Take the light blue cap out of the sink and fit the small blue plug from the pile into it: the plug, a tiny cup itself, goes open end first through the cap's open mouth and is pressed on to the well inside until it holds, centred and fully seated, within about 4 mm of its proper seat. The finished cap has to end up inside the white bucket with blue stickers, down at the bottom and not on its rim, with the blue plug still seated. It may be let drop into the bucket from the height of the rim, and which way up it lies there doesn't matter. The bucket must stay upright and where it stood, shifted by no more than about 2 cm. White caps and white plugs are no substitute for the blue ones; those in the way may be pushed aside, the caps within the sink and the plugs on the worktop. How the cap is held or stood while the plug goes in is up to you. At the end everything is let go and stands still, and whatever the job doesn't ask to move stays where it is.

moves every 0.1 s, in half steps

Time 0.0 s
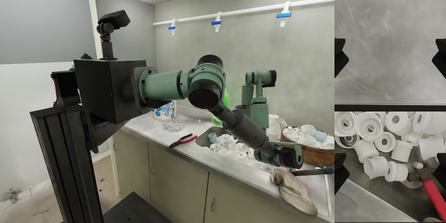C520 R601610440518596520598483496077e594594384 L428610583499600499575500434076e383587576

R494504515499494498493 L511502483499508498493
R490506535499490498493 L516504466500512497493
R486510551499484498493 L535508436498524491486e499500498
R482514562497480497500e512486521 L549512412497534490486e497498500
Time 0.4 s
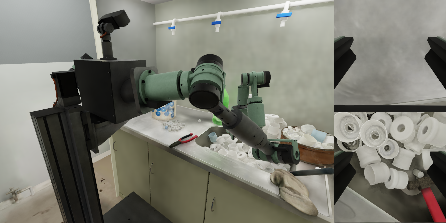C520 R598612447517597519598481507068e594593388 L436611573505600497565495424062e386588574

R478516573496476495500e513482531 L552512407497538490486
R476518580496472495500 L556512406497538487489
R474518584496472495500 L563510408498536486495
R474518584496472495500 L566508411500536487500e537502485
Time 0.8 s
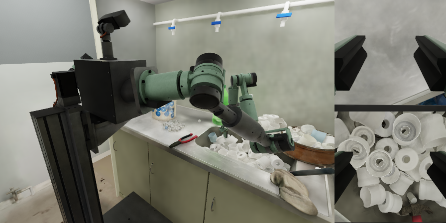C520 R593617463517597519594478528068e594591397 L449613552513599492540487409047e393590570

R473518586496472495500 L571506417501538486500e539496488
R473518586496472495500 L576502423503538485500
R474518587496472495500 L584498429506536485500
R473518586496472495500 L589498435507536484500
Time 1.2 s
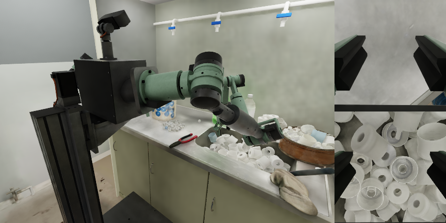C520 R588622480516597518584477549068e592588408 L467614535522597489511486402047e403590566

R473516586496472495500 L593496440507534481500
R473518586496472495500 L594494441509534482500
R473516583496472495500 L594494441509534482500e552494469
R473516580496474495500 L596494443509534479500e548496470
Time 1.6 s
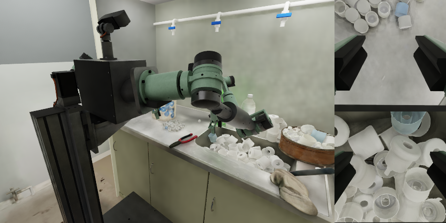C520 R583626497516597518570476567068e588585419 L488612521532594487482492402047e415588561

R477514572497478497500 L588502447509532482500
R479512562499482498500 L582510452508530485500
R485506547499486498500e472498532 L549522472505516491500
R489504533500490497500e472504523 L518532493502504496500
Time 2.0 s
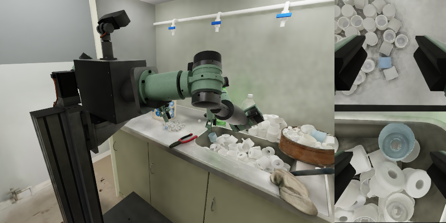C520 R579629508516597518559476577068e584583427 L503614511539590484464499407047e420587557

R493502519 L503524503
R498498507 L497510505
R500498503 L495502504
L495502507
R498498504 L497502505
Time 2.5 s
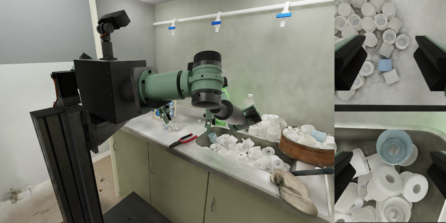C520 R579629509516597518558476577068e582583428 L503616512540590484464499407047e419588556

R498498504
hold
hold
R509520505500496500500 L498516507500498500461
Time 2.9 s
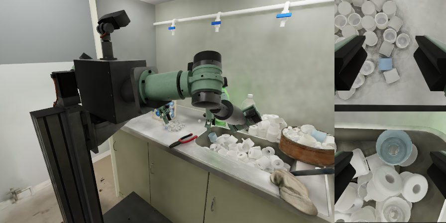C520 R579629510516597518558476577068e582583428 L503616512539590484464499407047e419589556

R518544509500492500500 L495532512500494500461
R520564512500494500500 L495540512500494500472
R519576513500494500500 L495540509500496500492
R513562510500496500460e481526487 L497532505500498500507
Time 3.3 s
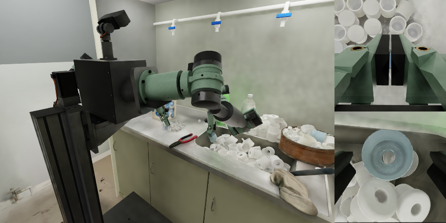C520 R583642513515597520554475580063e582586425 L502624514540590486468499405003e413593556

R507542505500500500460e479520494 L498524501500500500506
R500520503501502502460 L500512500
R500506500500500500460 L500504500
R499506496498500501460 L484504506
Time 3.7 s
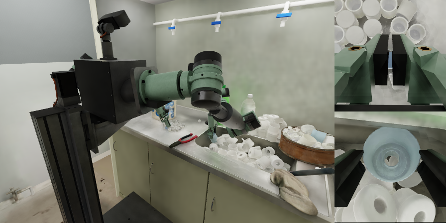C520 R584645514515597520554475580052e580588424 L503625514542590486468500405004e412594556

R497500500500500500460 L469504510501498502500
R499482496 L462504508500484503500
R499462493 L464504504500472503500
R498428491 L467504501501468502500e488532461
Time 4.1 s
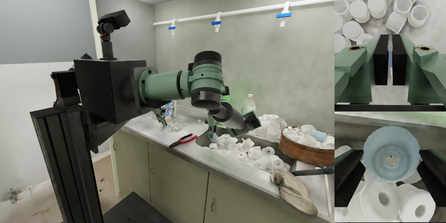C520 R583642512515597519554476581052e580588425 L497625516543590490479500402004e408596554

R497400490 L467504501500466500500e490534454
R495398491e500472528 L470504499498472501500
R494400492e496470532 L473506499500476503500
R493430495 L486492499501486502500
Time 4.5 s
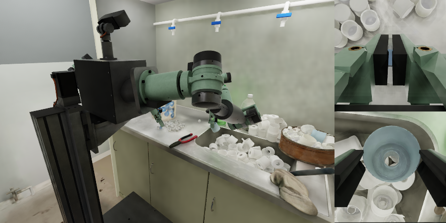C520 R582620510516597519554475580052e582581430 L491625516544590500502499400004e407601547

R496456498 L494480500
R499480498 L503474500500500500540
R500494500 L508472501500500500540
Re487508503 L506484500500500500536
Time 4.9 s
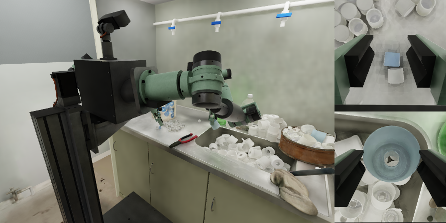C520 R582616510516597520554475580052e582579432 L490621517542591501502500400038e411600546

Re487508503 L502494499500500500517
L500500500500500500507
hold
hold
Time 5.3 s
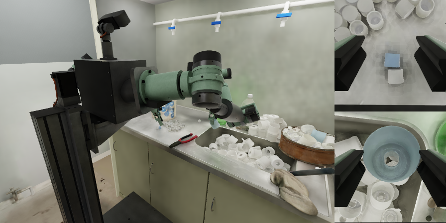C520 R582615510515597520554475580052e580580433 L491621517542591501503500400049e411600547

hold
R475498492501498507490 L492518496500508500493
R452496483500496513490 L485536494500514500493
R415494470501490520490 L489542499498508501486
R387492462502488527490 L497538500498500501490
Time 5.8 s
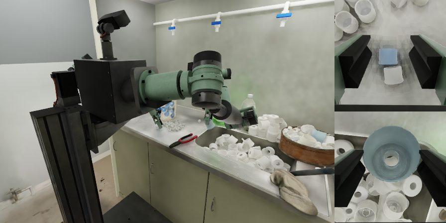C520 R572614507507598521553479582052e578582432 L489626516542591498496499400038e405602548

R377492460502488530490 L494522500500500500494
R377490460500488528490e442540499 L490508501
R377490460502488527490e436540499 L493500501500500500486e494510484
R376490458503488529490 L497500500500500500493e500510482
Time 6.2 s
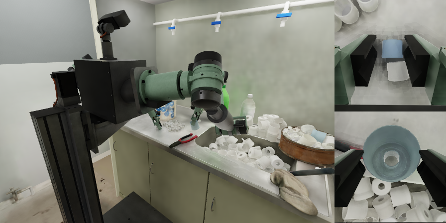C520 R543612497481596522549490587052e566591431 L488629517542591499497500400022e402603547

R380490460502486530490 L500500500500500500486
R377490460502486530490 L500500500500500500489
R382494459502488527490 L500484500500500500493
R383498460502488527490 L500468500500500500490
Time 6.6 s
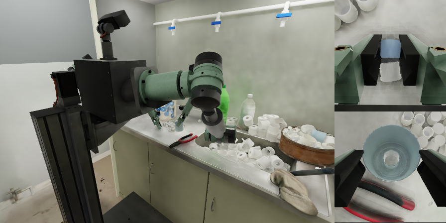C520 R517610488459589520541498591052e554598428 L487628516542591498496500400017e403604546

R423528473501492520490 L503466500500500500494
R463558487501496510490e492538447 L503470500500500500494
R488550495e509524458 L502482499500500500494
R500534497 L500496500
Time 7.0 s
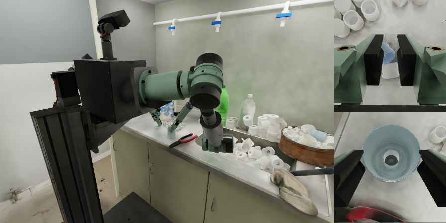C520 R509619486452586519539501592052e549605420 L488623516542591498496500400011e408602546

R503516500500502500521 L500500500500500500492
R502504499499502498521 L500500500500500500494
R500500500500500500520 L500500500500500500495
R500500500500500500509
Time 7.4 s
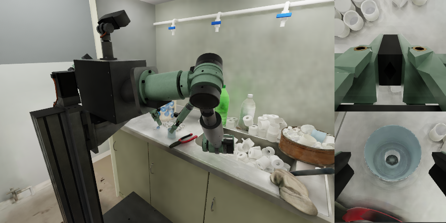C520 R509620486453586519539501592071e550605419 L488623516542591498496500400000e408602546

hold
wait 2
R506478498 L500500500500500500540
R510458497 L500500500500500500540
R540438485 L500500500500500500540
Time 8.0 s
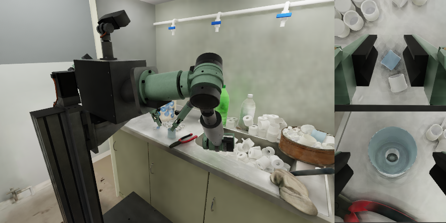C520 R510616485453586519539501592072e550604421 L488623516542591498496500400026e408602546

R566424473 L500500500500500500521
R591444462 L500500500500500500508
R605468456e589480475
R605480456e596482461
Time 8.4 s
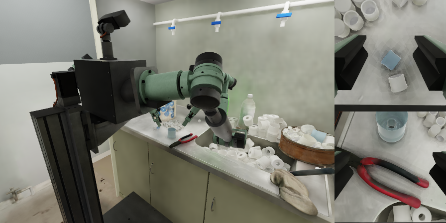C520 R530604477453586519539501592072e565598422 L488623516542591498496500400046e408602546

R599480459
R569488470
R544492481
R519496492e533492480
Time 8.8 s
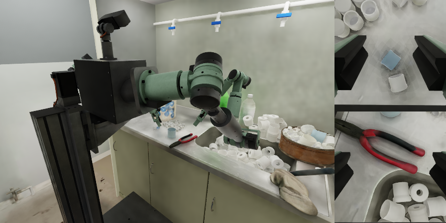C520 R543601471453586520539501592072e575595417 L488623516542591498496500400046e408602546

R507498499e524494485
R504500499
hold
hold
L497492500495482512500
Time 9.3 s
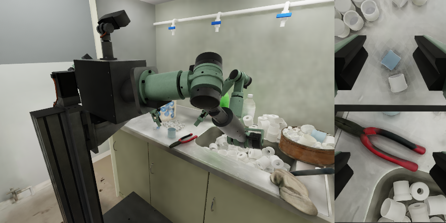C520 R543601471453586519539501592072e578594416 L487622516540592499500499400046e411601544

L496486501488462526500
L494472500481438542500
L492464499474420556500
L490468501474418559500e603428476
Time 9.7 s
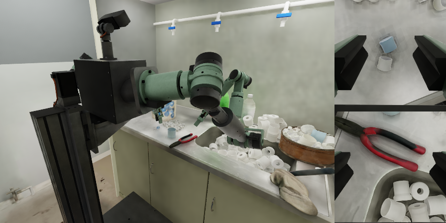C520 R543601471453586519539501592072e578594416 L485618516507600495551492414046e431593534

L493468495474420556500e578430502
L496494501483450535500
L498524501491476518500
L499518498496490508500
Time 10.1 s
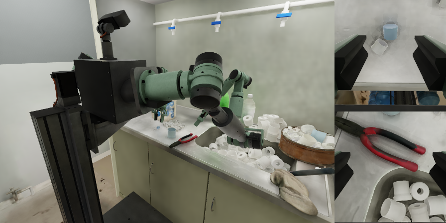C520 R543601471453586519539501592072e578594416 L484617517487598484577499436046e439586534

Le495496519
Le495496519
hold
hold
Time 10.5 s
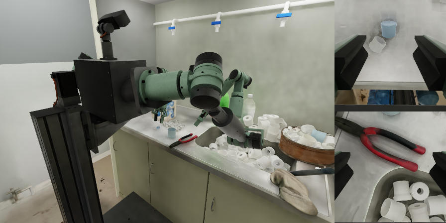C520 R543601471453586519539501592072e578594416 L484618516487598483577499437046e438586536

hold
hold
hold
L500518503500500500493
L501534507500500500493
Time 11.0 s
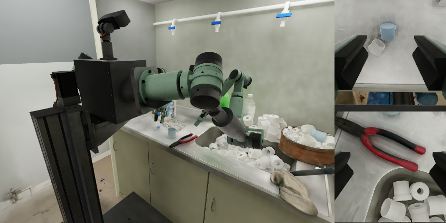C520 R543601471453586519539501592072e578594416 L485620516487598483577499437042e437586537

L500540506500498500487e474506535
L500540503500498500493e474502540
L498534504
L498526501
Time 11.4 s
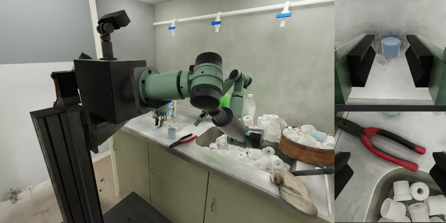C520 R543601471453586519539501592072e578594416 L485627518488598483578499438031e433587542

L499514498500500500493
L499504498500500500493e493488529
L500500500500500500486e496486529
L501500504500500500486
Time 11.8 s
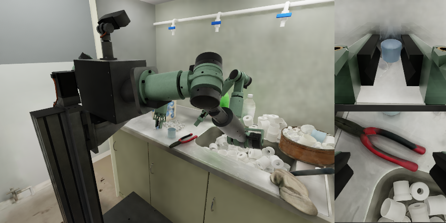C520 R543601471453586519539501592072e578594416 L484629518487598483578499438019e432586545

L500486500500500500488
L500468500500500500490
L500466500500500500494
L500470500500500500494e508472528
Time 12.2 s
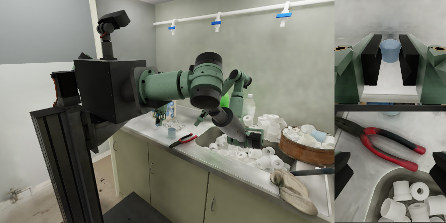C520 R543601471453586519539501592072e578594416 L484623517487598483578499437017e434584545

L500484500500500500494e502478527
L501494504
hold
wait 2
L500500494501514489490
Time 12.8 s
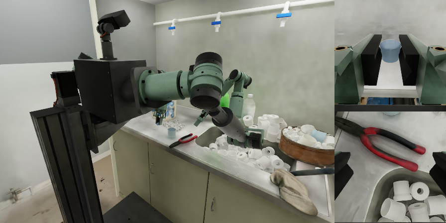C520 R543601471453586519539501592072e578594416 L485621517489598483576498436017e433582548

L503500487501530476490
L505500478500548463490
L507498474501560452490e437524540
L507500471502566446490e419528547
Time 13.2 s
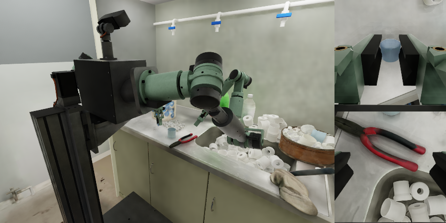C520 R543601471453586519539501592072e578594416 L486621513509598484549482415017e426586553

L505500469502568443490
L504502468501568445490
L503504469501568445490
L503504469501568445490
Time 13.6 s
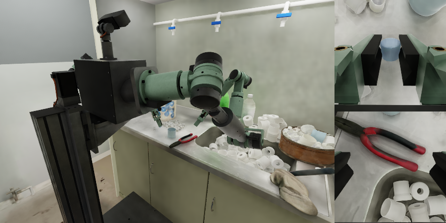C520 R543601471453586519539501592072e578594416 L489620505542585470480476405017e401594561

L503504469501568445490
L501510470500564450490e388524503
L500512472500560453490e409518498
L501518476498546463490
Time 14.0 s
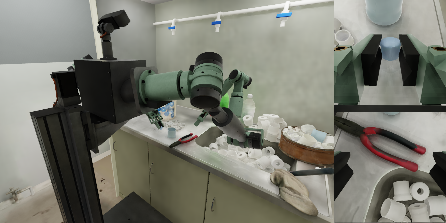C520 R543601471453586519539501592072e578594416 L490621499551569449435493425017e381599563

L501524483497532474490
L499524490498516488490
L497524497
L499514498500500500516
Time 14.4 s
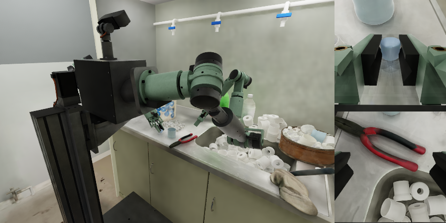C520 R543601471453586519539501592072e578594416 L490626497551563442425500434017e376599563

L499504498500500500516
L498500501513500512514
L497502503526500525500
L500498503545502538500
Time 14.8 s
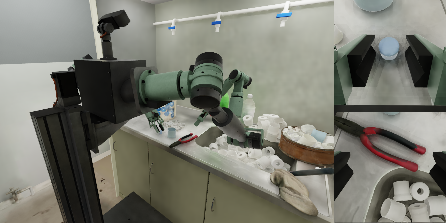C520 R543601471453586519539501592072e578594416 L489628498541577452426498433030e389594564

L500498503560502549500e725424491
L505492503564504551500e735406456
L503494500561504551500
L501492502544504536500
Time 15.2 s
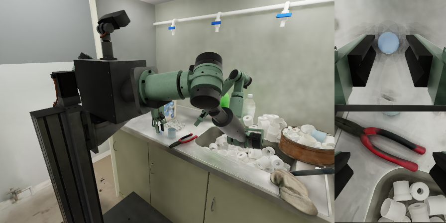C520 R543601471453586519539501592072e578594416 L489628498507599490425499434030e431578556

L500494500529504525500
L500498500515502511500
hold
hold
